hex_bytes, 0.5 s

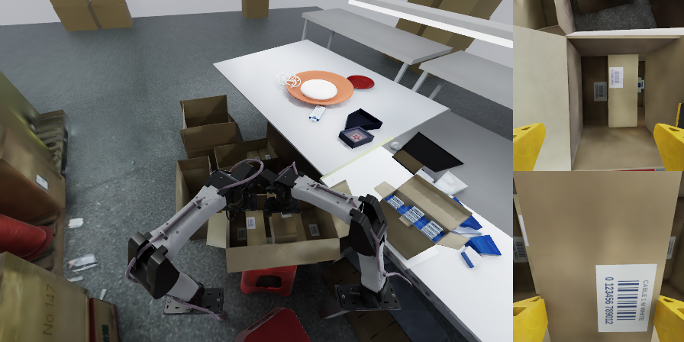R 81 753 398, 2 99 11, 100 -3 9, 81. L -91 675 387, -4 94 33, 100 2 8, 94. Camera 869, -2 77 63, 100 3 0

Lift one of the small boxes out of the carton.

7DBB908168067E5801303731A46A9F8147B7808000
